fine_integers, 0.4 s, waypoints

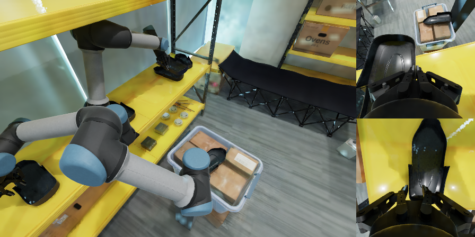R -501 367 109, 5 3 -100, 100 4 5, 40. L 576 315 200, 3 -49 -87, -97 21 -15, 4. Camera -351 -385 848, 58 38 -72, 54 -84 0
-50140,36693,10872,21691,22501,955,3968,57568,31533,19969,17058,-22109,5993,386

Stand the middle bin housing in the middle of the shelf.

-34784,34632,15666,25475,17564,731,3974,57575,31533,19989,17062,-22118,6001,0
